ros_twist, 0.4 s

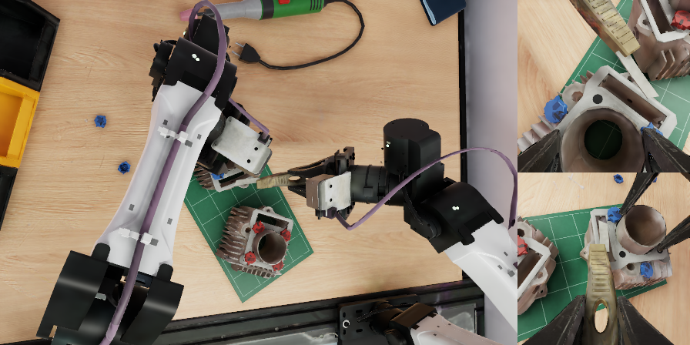R 296 -63 133, 7 71 -70, 96 15 25, 23. L 340 39 102, -37 -56 -74, -84 54 1, 54. Camera 306 207 714, 0 -33 -94, -2 -94 33

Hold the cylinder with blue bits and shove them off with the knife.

right_twist: {linear: {x: 0.001, y: 0.000, z: -0.001}, angular: {x: -0.01, y: 0.00, z: -0.01}}
right_gripper: {position: 0.012}
left_twist: {linear: {x: 0.001, y: 0.001, z: 0.000}, angular: {x: 0.00, y: 0.00, z: 0.00}}
left_gripper: {position: 0.043}
